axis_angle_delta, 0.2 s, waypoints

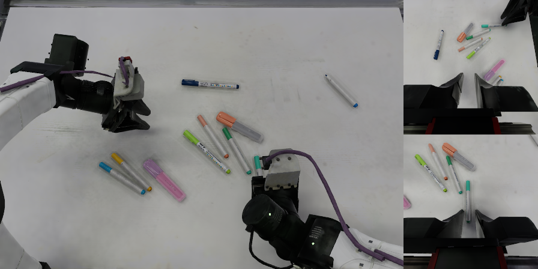R 209 -133 40, 79 7 -61, 11 -99 2, 26. L 353 129 105, 3 -87 -49, -100 -5 2, 32. Camera 4 1 802, 41 1 -91, 1 -100 -1

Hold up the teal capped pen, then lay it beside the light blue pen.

right position: 0.1 0.5 -1.2; rotation: 0.57 -0.09 0.81 1.9; gripper: 2.6
left position: 0.0 0.0 0.0; gripper: 3.3
